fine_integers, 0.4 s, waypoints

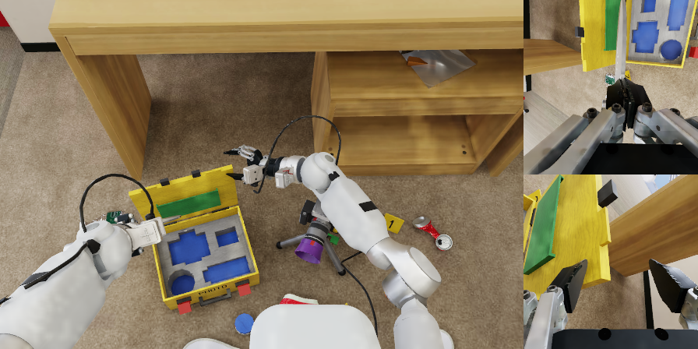R 660 169 383, 32 87 -38, 65 9 75, 65. L 394 350 547, 47 7 -88, -85 -24 -47, 4. Camera -8 50 1581, 47 1 -88, 0 -100 -1
65995,16872,38319,-11633,-21952,-16578,6471,39369,35030,54660,-21772,16736,-4786,388

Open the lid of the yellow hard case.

66266,16640,38430,-11716,-21919,-16630,6408,39373,35008,54651,-21771,16724,-4771,0
